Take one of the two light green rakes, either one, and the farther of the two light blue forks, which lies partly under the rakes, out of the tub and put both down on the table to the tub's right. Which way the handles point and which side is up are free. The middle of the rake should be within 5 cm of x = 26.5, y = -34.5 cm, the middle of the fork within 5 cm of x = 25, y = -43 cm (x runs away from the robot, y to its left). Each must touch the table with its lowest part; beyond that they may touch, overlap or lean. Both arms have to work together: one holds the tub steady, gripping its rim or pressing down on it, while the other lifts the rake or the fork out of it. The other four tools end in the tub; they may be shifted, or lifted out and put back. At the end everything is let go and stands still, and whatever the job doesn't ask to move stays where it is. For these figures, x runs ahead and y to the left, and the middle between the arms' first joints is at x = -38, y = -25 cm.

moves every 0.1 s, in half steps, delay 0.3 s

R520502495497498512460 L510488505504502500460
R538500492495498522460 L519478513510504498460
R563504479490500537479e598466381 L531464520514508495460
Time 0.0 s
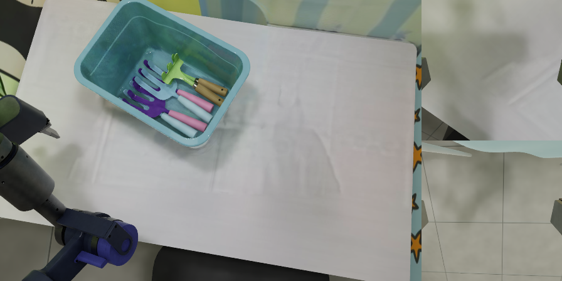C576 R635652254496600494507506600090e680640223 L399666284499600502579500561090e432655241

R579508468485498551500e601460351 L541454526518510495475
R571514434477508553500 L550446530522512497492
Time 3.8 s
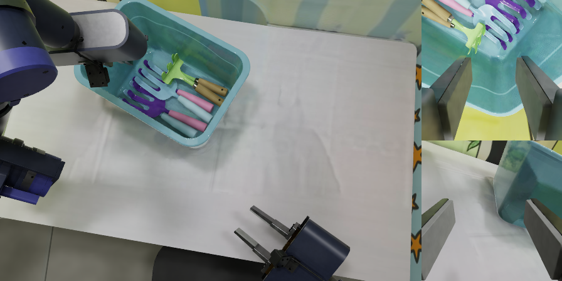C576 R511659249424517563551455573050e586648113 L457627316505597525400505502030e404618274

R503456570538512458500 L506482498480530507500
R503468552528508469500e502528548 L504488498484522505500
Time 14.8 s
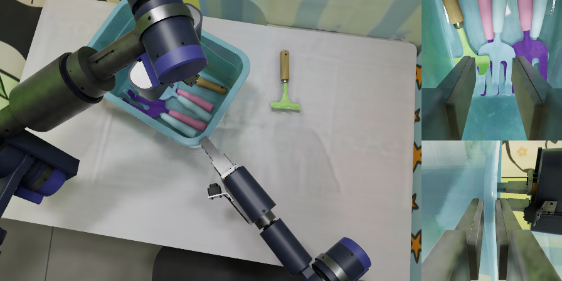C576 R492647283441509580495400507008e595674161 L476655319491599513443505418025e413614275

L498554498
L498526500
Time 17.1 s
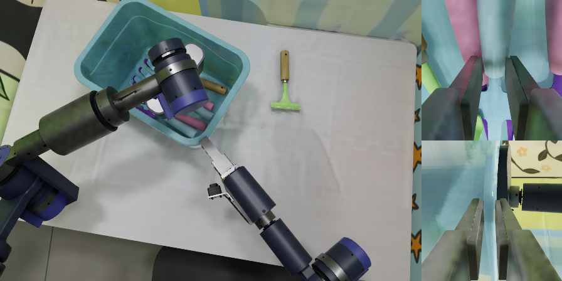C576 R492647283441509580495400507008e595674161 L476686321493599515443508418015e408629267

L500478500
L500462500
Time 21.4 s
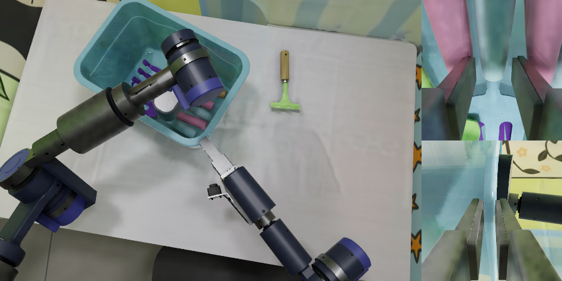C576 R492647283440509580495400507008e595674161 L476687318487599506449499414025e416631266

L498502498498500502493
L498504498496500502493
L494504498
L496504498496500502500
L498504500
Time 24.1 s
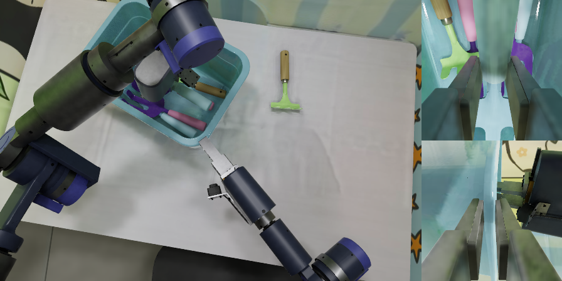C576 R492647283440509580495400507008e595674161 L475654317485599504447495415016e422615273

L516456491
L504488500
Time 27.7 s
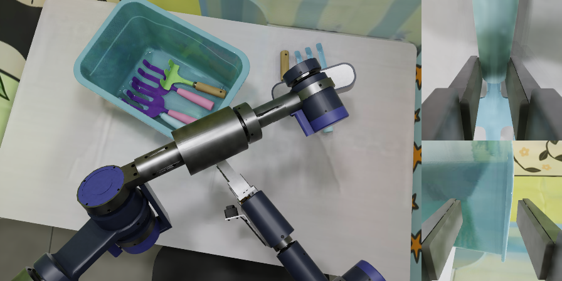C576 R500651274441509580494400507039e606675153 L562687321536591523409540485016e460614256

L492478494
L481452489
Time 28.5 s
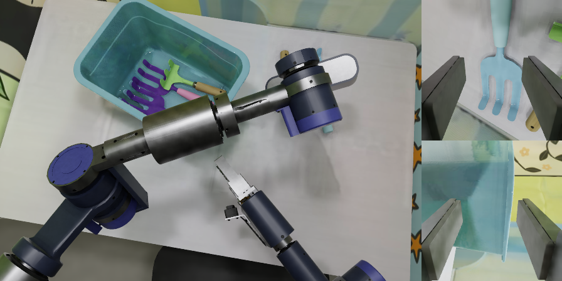C576 R500651274441509580494400507039e606675153 L556669317536590523410540485039e449611264

L498492500
hold
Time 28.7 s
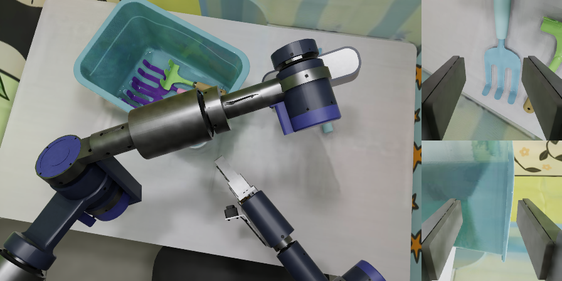C576 R500651274441509580494400507039e606675153 L554661316536590523410540486039e446609267

hold
hold
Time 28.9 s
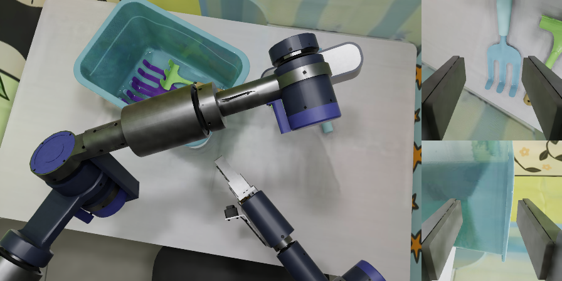C576 R500651274441509580494400507039e606675153 L554658316537590523410541486039e445608267

hold
hold
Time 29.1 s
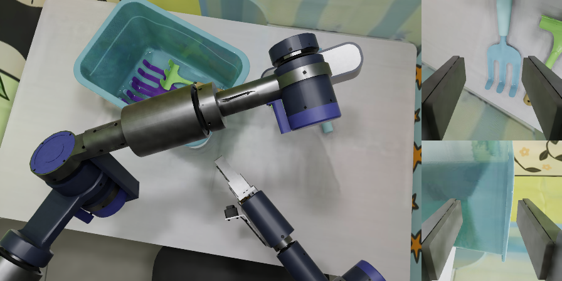C576 R500651274441509580494400507039e606675153 L554658316537590523410541486039e445608267

hold
hold
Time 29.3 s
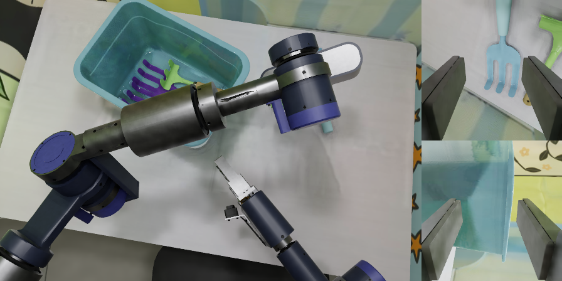C576 R500651274441509580494400507039e606675153 L553658316537590523410540486039e445608267

hold
hold
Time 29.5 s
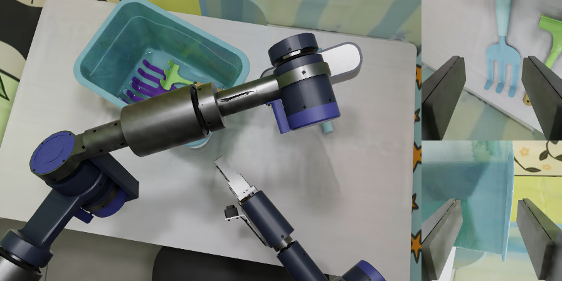C576 R500651274441509580494400507039e606675153 L553658316537590523410540486039e445608267

hold
hold
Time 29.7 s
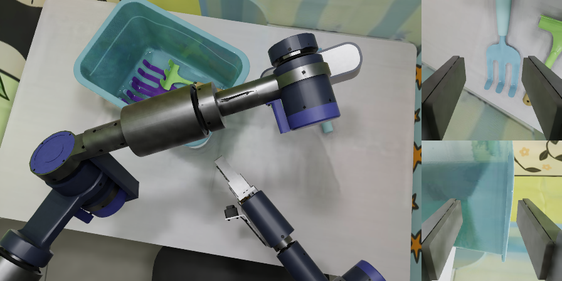C576 R500651274441509580494400507039e606675153 L553658316537590523410540486039e445608267

hold
hold
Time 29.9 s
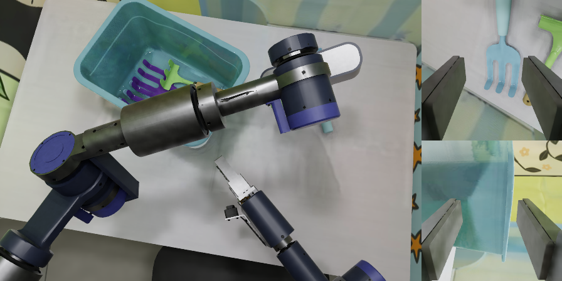C576 R500651274441509580494400507039e606675153 L553658316537590523410540486039e445608267

done
